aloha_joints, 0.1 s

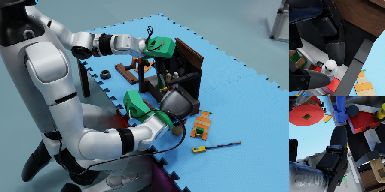R joints 0 -33 8 17 -39 -25 -20, 315 -159 89, 41 47 -78, 76 30 58, 51, tips 3 55 128, 0 115 121, -42 46 51. L joints -56 -9 -34 37 13 54 5, 379 -101 142, -1 -64 -77, -100 7 -4, 17, tips -4 -77 126, -5 -101 122, -46 -48 60. Camera -94 -681 655, 41 67 -62, 85 -53 0
[-0.970, -0.157, -0.599, 0.641, 0.228, 0.943, 0.080, 0.18, -0.004, -0.077, 0.126, -0.005, -0.101, 0.122, -0.046, -0.048, 0.060, -0.007, -0.584, 0.143, 0.289, -0.685, -0.430, -0.358, 0.53, 0.003, 0.055, 0.128, 0.000, 0.115, 0.121, -0.042, 0.046, 0.051]

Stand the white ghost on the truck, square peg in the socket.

[-0.966, -0.164, -0.594, 0.677, 0.225, 0.911, 0.094, 0.00, -0.004, -0.077, 0.126, -0.005, -0.101, 0.122, -0.046, -0.048, 0.060, -0.007, -0.584, 0.143, 0.289, -0.685, -0.430, -0.358, 0.60, 0.003, 0.055, 0.128, 0.000, 0.114, 0.121, -0.042, 0.046, 0.051]
